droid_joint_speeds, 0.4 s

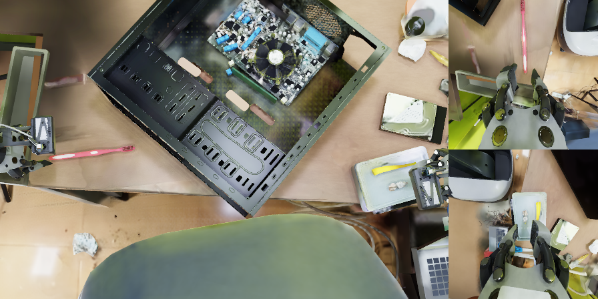R joints -39 -2 7 -95 -88 -48 -22, 253 -384 122, -1 50 -86, 100 7 3, 25. L joints 26 -38 3 -61 83 -47 21, 410 325 74, 5 -48 -88, -100 3 -7, 27. Camera 184 -6 1103, 18 -2 -98, -13 -99 0

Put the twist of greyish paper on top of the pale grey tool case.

[0.11, 0.22, 0.11, -0.17, 0.01, -0.22, -0.06, 0.79, -0.14, 0.25, -0.06, -0.31, -0.09, -0.18, -0.13, 0.77]
